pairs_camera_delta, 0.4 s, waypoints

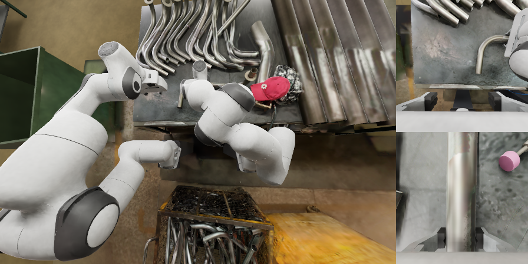R 23 -381 881, 5 -8 100, -8 99 8, 38. L -253 -220 626, 11 15 98, 99 -3 -11, 78. Camera 865, -10 -12 -99

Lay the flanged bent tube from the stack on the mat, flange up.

R: position x=-17 y=-21 z=+1 rotation rx=+3.7 ry=+0.0 rz=-7.8 grip=-11
